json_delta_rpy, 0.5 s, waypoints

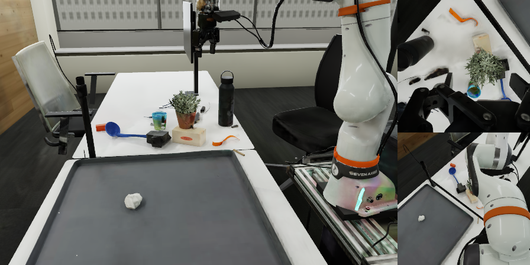R 368 -525 367, 2 -4 -100, 69 72 -2, 88. Camera 550 759 593, -11 -91 -40, -99 12 0

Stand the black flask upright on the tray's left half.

{"arm": {"position": {"x": -130.2, "y": -171.8, "z": -76.5}, "rotation": {"roll": 2.4, "pitch": 1.3, "yaw": -10.7}}}
